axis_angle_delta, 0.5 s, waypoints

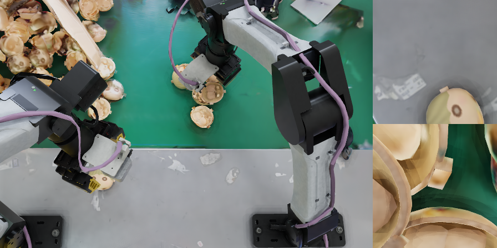R 374 -128 -2, -1 0 -100, 69 72 -1, 52. L 127 104 102, -28 -38 -88, -88 46 8, 75. Camera -7 -8 849, 28 -6 -96, -1 -100 6

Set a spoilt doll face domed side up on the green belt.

right position: 0.0 0.3 4.0; rotation: 0.81 -0.45 -0.36 7.1; gripper: 4.0
left position: 0.5 -1.5 2.2; rotation: -0.73 0.47 0.49 10.3; gripper: 7.6
